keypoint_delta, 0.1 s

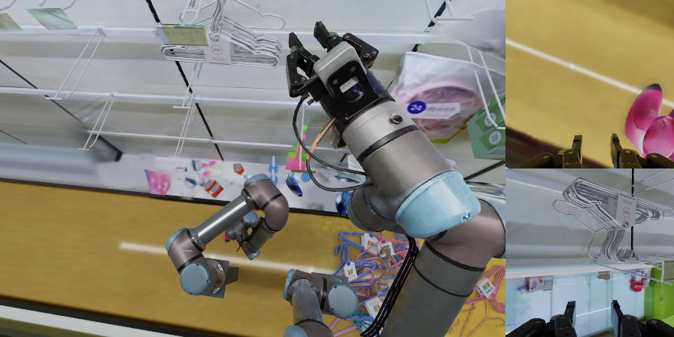R 65 275 337, -38 0 92, -92 -1 -38, 41. L -93 1617 259, 7 100 3, -97 7 -24, 33. Camera 1883, -7 92 38, 100 8 0

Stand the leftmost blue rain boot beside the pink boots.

R500500500496500498504500501 L546442495518504492517494519
